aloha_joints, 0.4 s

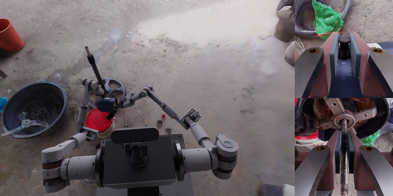R joints 148 -96 -136 -65 57 72 -32, 514 172 341, 17 65 -74, 98 -19 6, 7. L joints -121 -91 110 -103 -14 115 -15, 595 289 361, 24 -14 -96, -21 -97 9, 14. Camera -132 -42 1502, 51 -1 -86, -6 -100 -2
[-2.105, -1.581, 1.925, -1.799, -0.248, 2.009, -0.267, 0.17, 2.591, -1.680, -2.376, -1.129, 0.993, 1.258, -0.557, 0.09]

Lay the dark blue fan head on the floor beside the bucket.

[-2.122, -1.615, 1.955, -1.751, -0.219, 1.970, -0.292, 0.00, 2.578, -1.651, -2.336, -1.133, 0.994, 1.278, -0.597, 0.00]
